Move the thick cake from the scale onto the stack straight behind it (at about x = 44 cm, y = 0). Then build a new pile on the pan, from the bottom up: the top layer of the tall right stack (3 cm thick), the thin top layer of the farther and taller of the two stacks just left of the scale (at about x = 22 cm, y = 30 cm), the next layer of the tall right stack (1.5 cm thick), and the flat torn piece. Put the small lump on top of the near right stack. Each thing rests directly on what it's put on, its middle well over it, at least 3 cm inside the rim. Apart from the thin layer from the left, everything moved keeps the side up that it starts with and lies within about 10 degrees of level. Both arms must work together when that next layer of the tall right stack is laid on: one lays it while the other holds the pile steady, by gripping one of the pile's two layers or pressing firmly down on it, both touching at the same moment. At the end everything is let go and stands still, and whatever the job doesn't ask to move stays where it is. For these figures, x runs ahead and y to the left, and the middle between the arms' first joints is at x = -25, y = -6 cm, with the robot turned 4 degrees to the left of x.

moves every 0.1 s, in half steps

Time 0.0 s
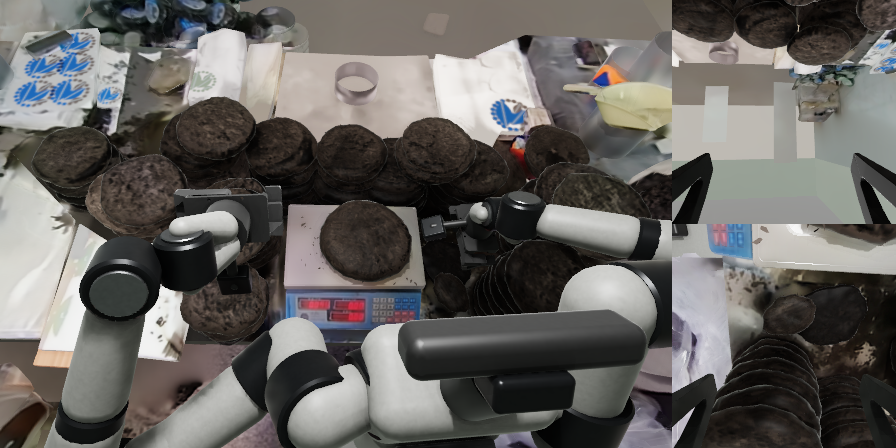C560 R581691349500600500495500600089e639606300 L473625337493560579400499492089e443643245

R482504523502498500489 L499524508489502489500
R467510546502494500489 L497546518479504479500
R447514579504490500475 L496592530459510457500
R432516594504488500481 L495622538444512444500
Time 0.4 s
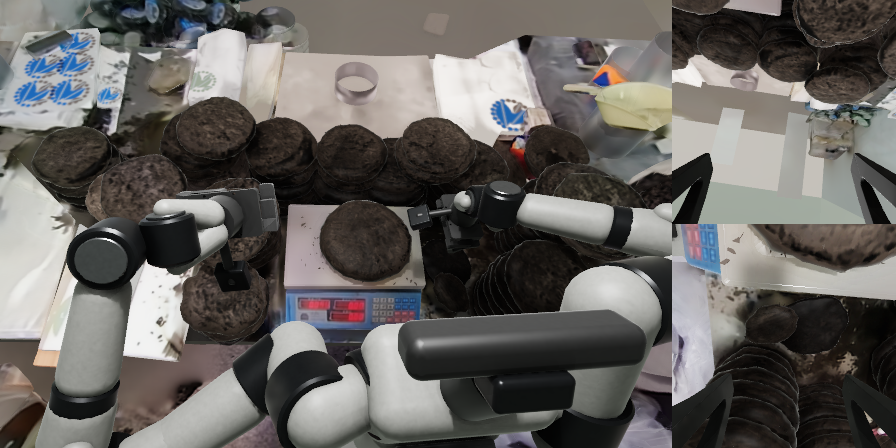C560 R574693360500600502490498600063e634611309 L472638341512575565402520495089e441642246

R419514603506486502471 L504646524434508439500
R415514601506484502482 L517652509434506441500e479498539
R419516601506486502472e423530569 L533652486430502439500e484506535
R419516601506486502482 L538636474434500441500
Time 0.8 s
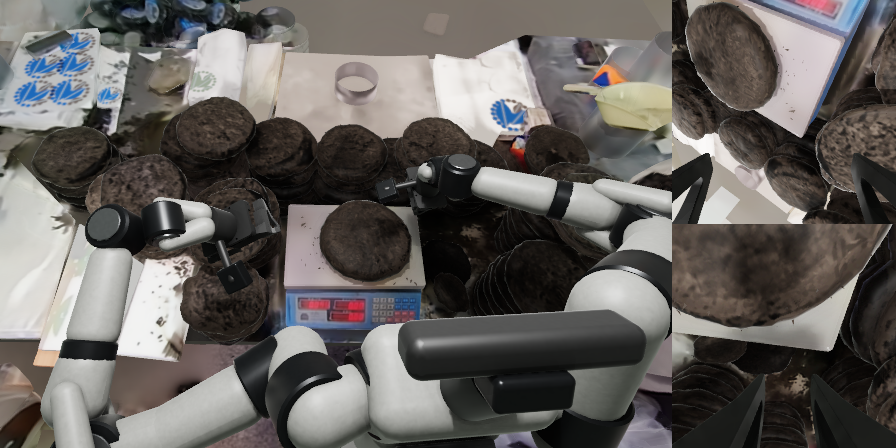C560 R559697381499600506481494598023e621619323 L477670341551583523419555478089e437641253

R424520593506486502479 L545616461434494443500
R428530581504488500490 L554622441428490443500
R455554547500492500490 L561604432428484443500
R473576516 L559588430426480445500
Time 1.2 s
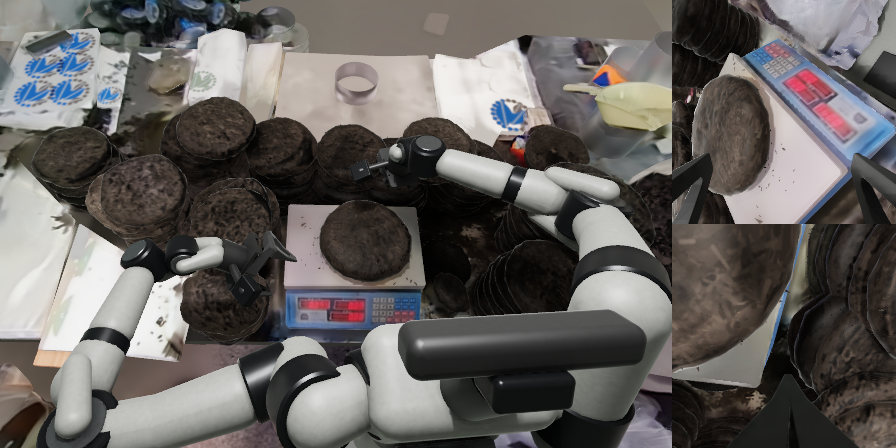C560 R547703396497599510475490596000e607626331 L488691329581558493449564442089e435639259

R492586499 L558564436427476447500
R504586498 L556552440427472449500
R493558482 L551534455429466451500
R486534469 L544522465431462459500e496470566
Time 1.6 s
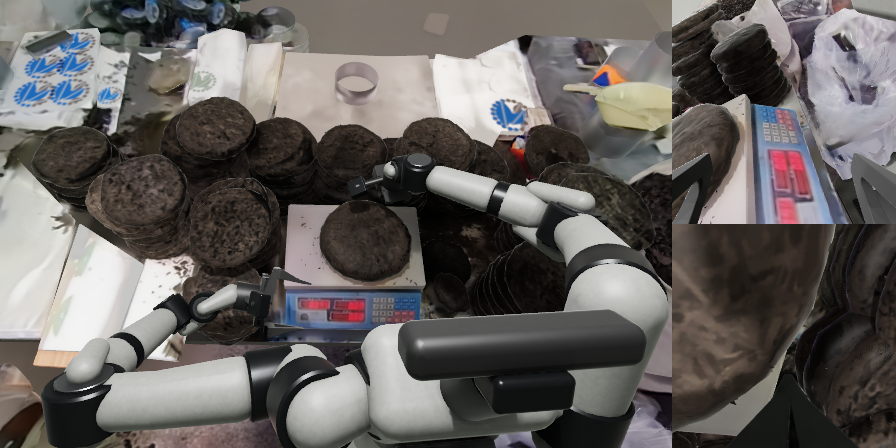C560 R546716394498600508475491596000e604633331 L499700318598518495489536407089e433636267

R489514477 L523510482461480481500
R495506492 L511502493488496495500
R501508492 L500500504
R501508492 L500500504
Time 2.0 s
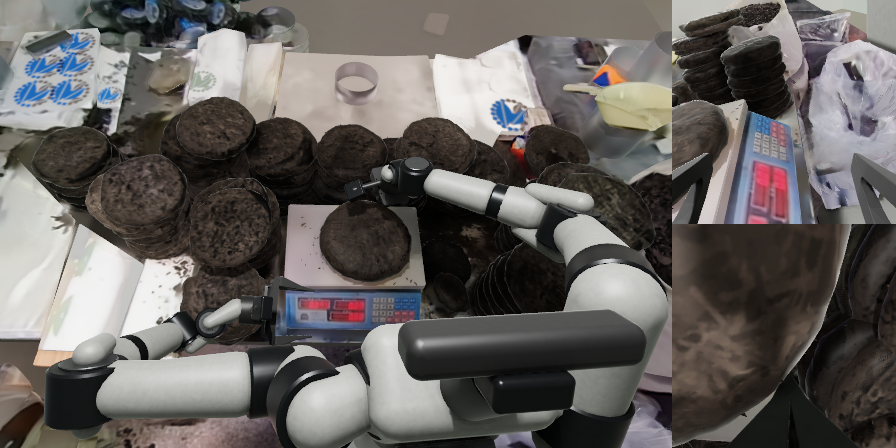C560 R545716393497600509475491596000e604634330 L502701315599511499496525403089e433635270

R501508492
R501508492
R501508492
R500508494
R500508494
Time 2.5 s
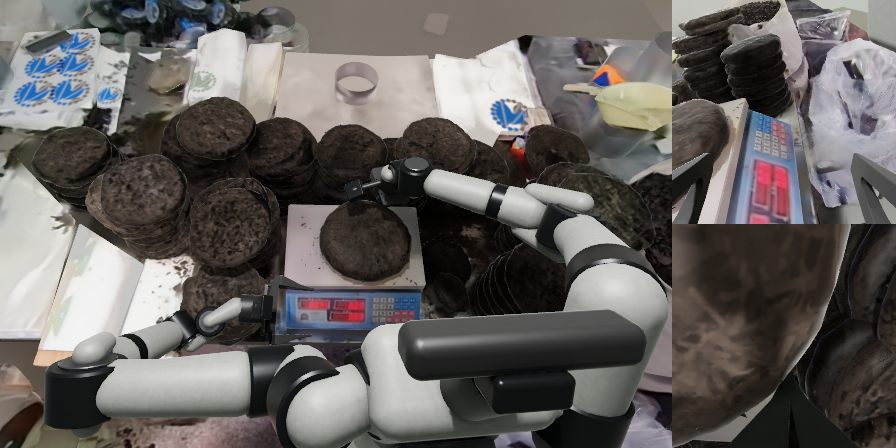C560 R545716393497600510475490596000e604634330 L502701316599512499496525403089e433635270

R500508494
R502506494
R502506496
R502504496
R502504496
R502504496
R502504496
R502504496
R502504496
R502504496
R502504496
R500504496
R500504496
R502504496
R500504496
R500504496
R500504496
R500504496
R500504496
R500504496
R500504496
R491504479 L512506499473482480500
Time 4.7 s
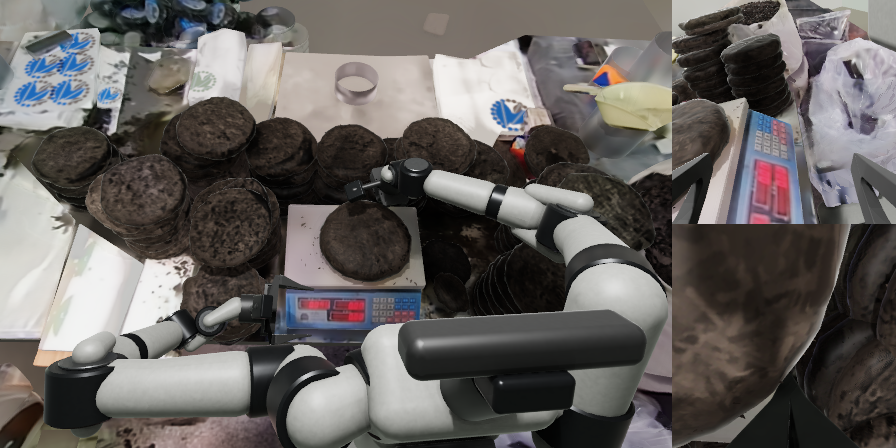C560 R545716393498599511475489596000e604634330 L502701317599512500497523403089e434636268

R484506463500498500500 L524510496445466460500
R477506448 L528510494431450445500e535580372
R478508446 L528506506428444443500e512522465
R476508446 L515508519431450455500
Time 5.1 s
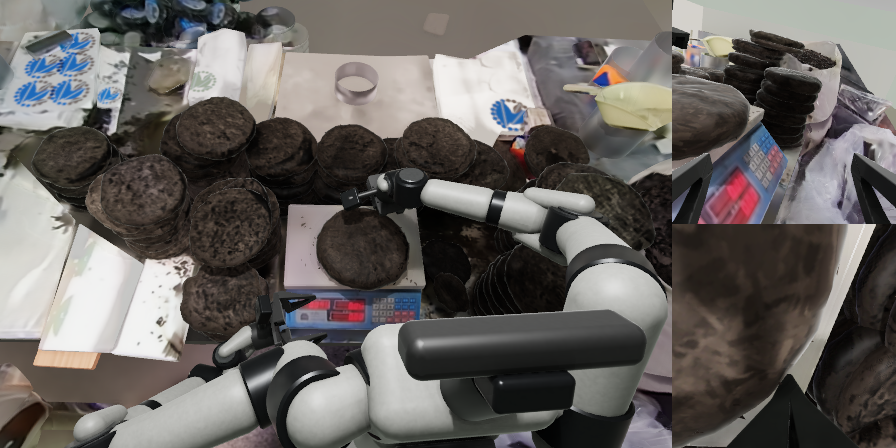C560 R543716388498599513474487596000e605634330 L506704317593487534529471409089e438646251

R476508446494500502500 L506512524434456462500
R500500500500500500500 L500500500500500500500
R500500500500500500500 L500500500500500500500
R515494521502506498500 L489500517492488493500
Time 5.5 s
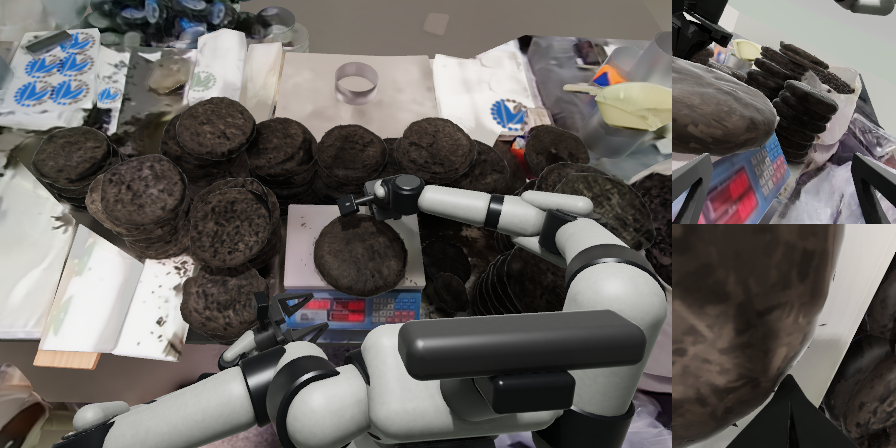C560 R542717385499599512474488596000e605635329 L505705320587485546536455418089e437644253

R518492533 L502498504490492493500
R510488531 L504500496
R500482524 L504500496
R499480522
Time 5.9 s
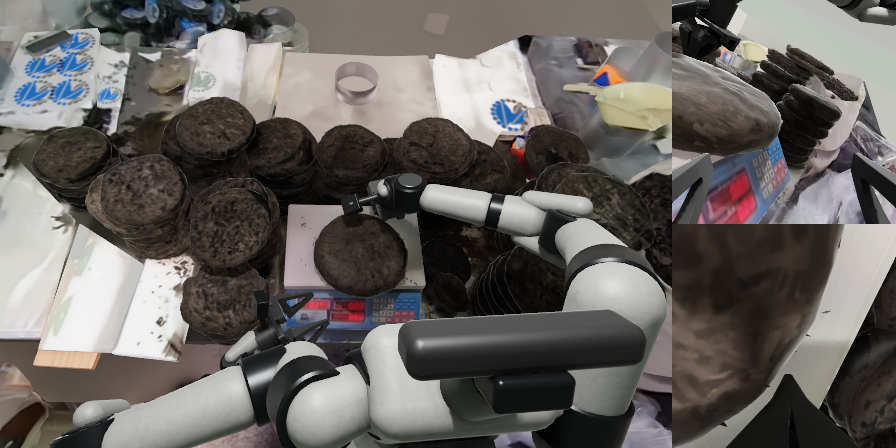C560 R544719386500599511475489596000e605635329 L506705320587486548536453420089e436644253

R497480522
R497480522
R497480522
R499484516
R499490510
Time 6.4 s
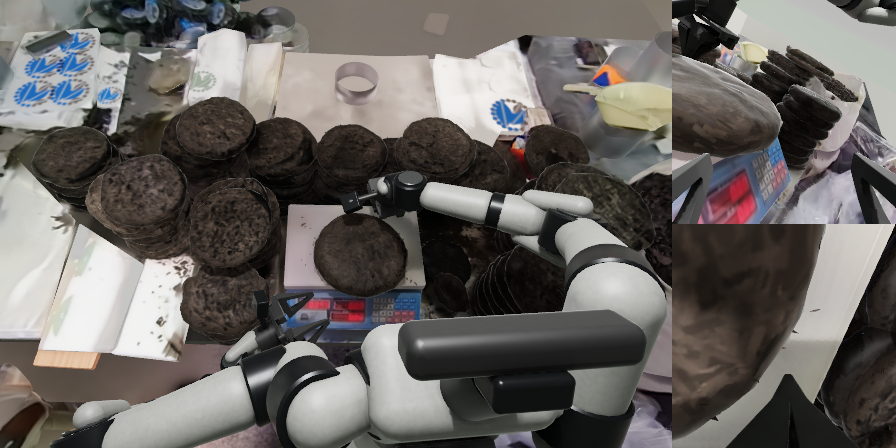C560 R543718387499599512475488596000e605635329 L506705320587485548536453420089e436644253

R499492508
R500494506
hold
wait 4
R497500492 L504514502464480476500
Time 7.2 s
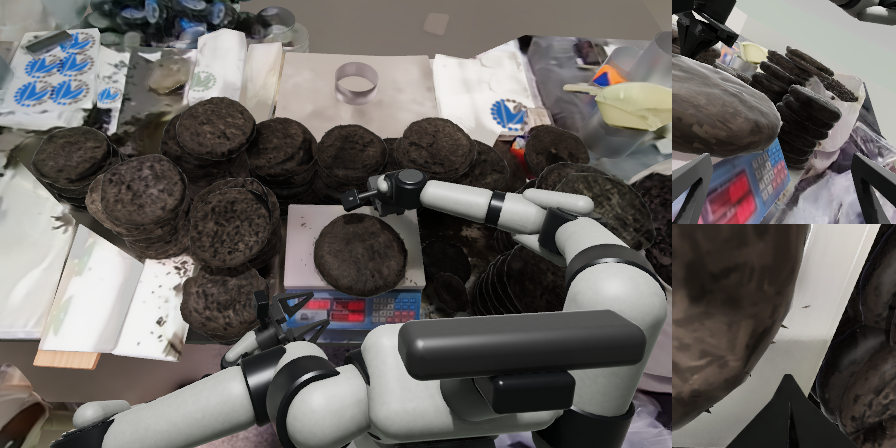C560 R543717388499599512476488596000e605634330 L506705321585484551537449422089e437644253

R493500484498500502500 L510528507429458453500
R491500479 L516538501417456448500
R492502475 L512532507427460451500
R496506474 L511528509435466454488
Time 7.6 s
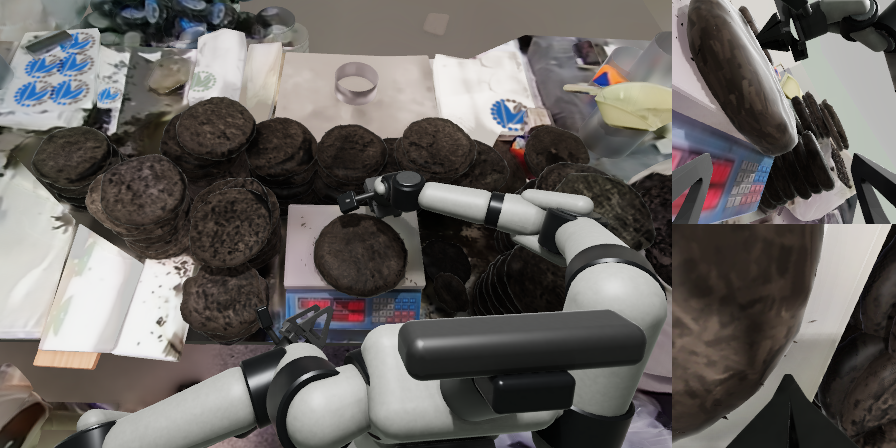C560 R541716385498599512475488596000e605635329 L508711322560493580526407472086e437644251

R496506474496500502500 L518526507437468452488
R496504476 L514516507452474463489
R498506474 L510508507468482474500e501498510
R494506468 L502508504485492487500
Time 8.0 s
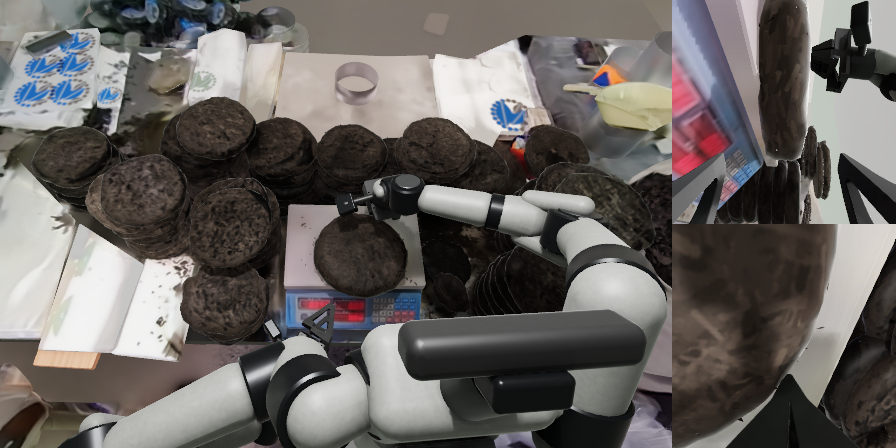C560 R540715383498599513475487596000e606634329 L512715321547507588503400506072e438645250

R490508463496498502500 L497498514
R492492469494498502500 L489500513
R497474478494498502500 L494502504
R501448486494498500500 L494504504e499494518
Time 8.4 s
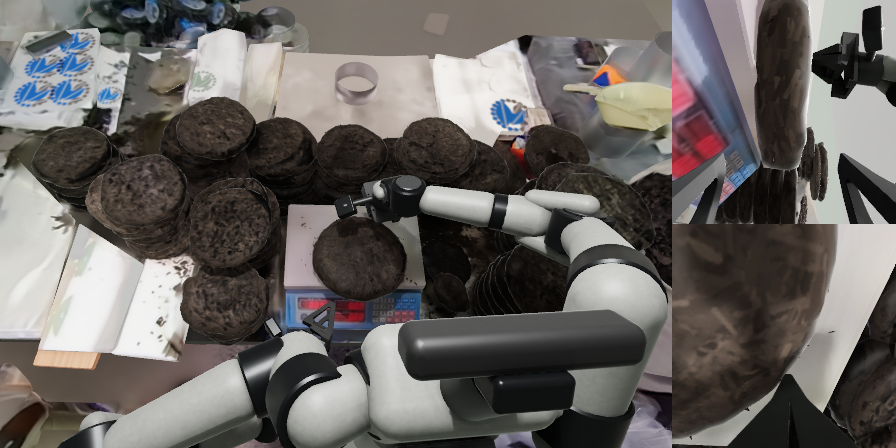C560 R538711380496599511474489596000e607632329 L512715322546507588502400507072e438645251

R504428496 L496504504e499492520
R512432505 L495494514
R514448505 L495490514
R512476501 L500496502
